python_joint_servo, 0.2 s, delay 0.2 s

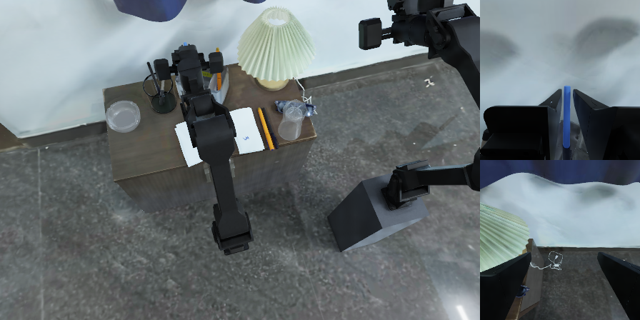R joints 0 70 75 -44 1 -1, 353 -232 284, 77 -2 -64, 0 -100 2, 86. L joints 1 116 53 58 5 3, 540 232 132, 99 -5 -9, -6 -100 -4, 15. Camera -165 266 900, 39 -11 -91, -26 -97 1
right.servo_j([-0.003, 1.222, 1.305, -0.776, 0.017, -0.011])
right.gripper.move(0.086)
left.servo_j([0.025, 2.028, 0.926, 1.014, 0.082, 0.049])
left.gripper.move(0.015)

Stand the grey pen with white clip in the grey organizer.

left.servo_j([0.025, 2.019, 0.910, 1.022, 0.083, 0.050])
left.gripper.move(0.019)
